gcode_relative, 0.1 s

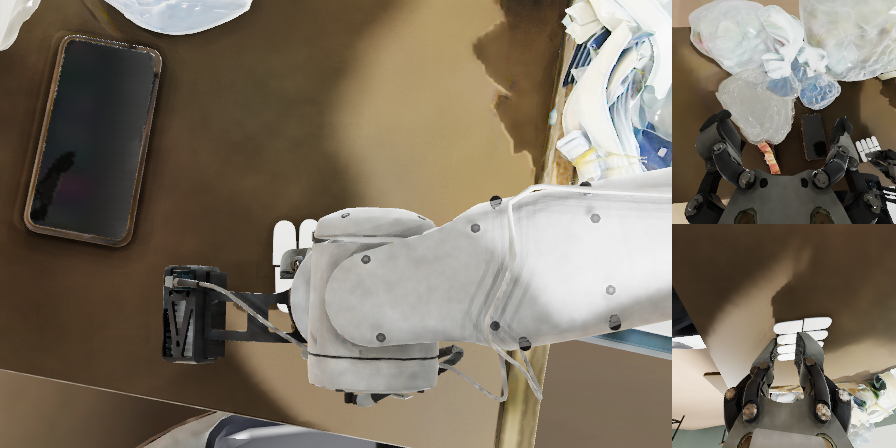R 261 70 14, 14 0 -99, 99 -1 14, 24. L 455 342 250, 77 -22 -59, -27 -96 1, 120. Camera 157 214 880, 18 -18 -97, -3 -98 18

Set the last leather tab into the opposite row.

T1 G91 G1 X0.0 Y-0.4 Z4.4 A0.0 B0.0 C0.0 S24.6
